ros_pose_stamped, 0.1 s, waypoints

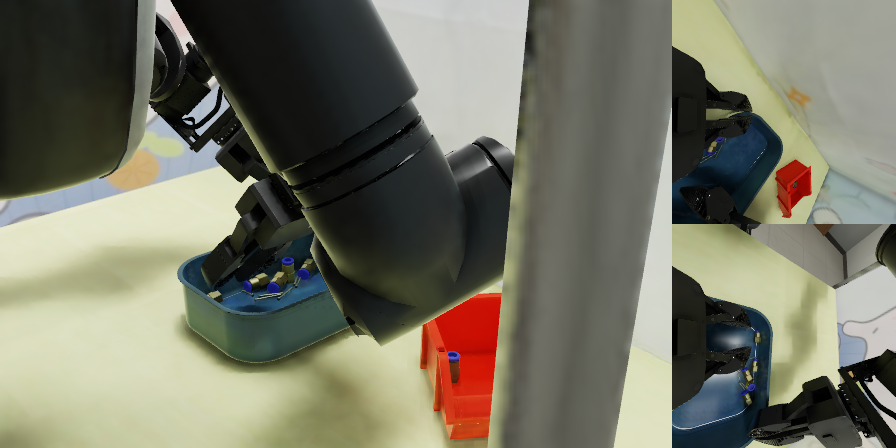R 246 88 51, -14 61 -78, 99 12 -8, 36. L 416 117 59, 46 -55 -70, -71 -70 8, 6. Camera -210 -628 498, 60 69 -41, 76 -65 0
right_pose: {position: {x: 0.2459, y: 0.0879, z: 0.0510}, orientation: {x: -0.637, y: -0.697, z: -0.188, w: 0.269}}
right_gripper: {position: 0.0357}
left_pose: {position: {x: 0.4164, y: 0.1169, z: 0.0590}, orientation: {x: 0.855, y: -0.343, z: 0.342, w: 0.184}}
left_gripper: {position: 0.0064}

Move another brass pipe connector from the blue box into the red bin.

right_pose: {position: {x: 0.2416, y: 0.0981, z: 0.0358}, orientation: {x: -0.635, y: -0.700, z: -0.187, w: 0.269}}
right_gripper: {position: 0.0368}
left_pose: {position: {x: 0.4164, y: 0.1167, z: 0.0593}, orientation: {x: 0.855, y: -0.345, z: 0.341, w: 0.182}}
left_gripper: {position: 0.0013}
